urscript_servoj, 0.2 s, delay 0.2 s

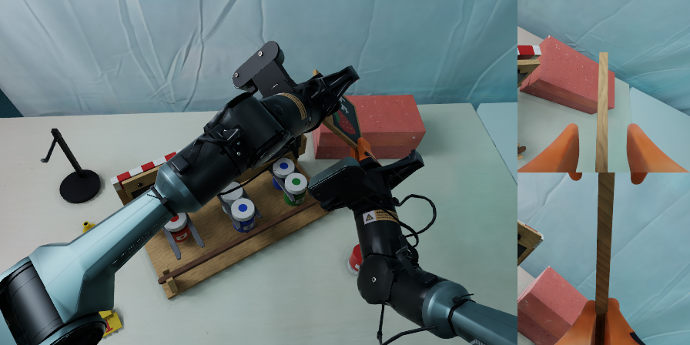R joints 27 80 -27 40 -52 -70, 376 -225 275, 100 -5 -4, -1 -71 71, 7. L joints -54 124 -131 20 45 -80, 416 -159 343, 72 -50 -49, 0 -70 71, 35. Camera -13 -46 746, 59 -3 -80, -5 -100 0
servoj([0.4673, 1.4019, -0.4779, 0.7013, -0.9015, -1.2203]) # right
rq_move(237) # right
servoj([-0.9436, 2.1569, -2.2914, 0.3560, 0.7838, -1.3882]) # left
rq_move(167) # left

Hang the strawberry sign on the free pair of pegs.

rq_move(255) # right
servoj([-0.9399, 2.1569, -2.2914, 0.3488, 0.7838, -1.3827]) # left
rq_move(179) # left
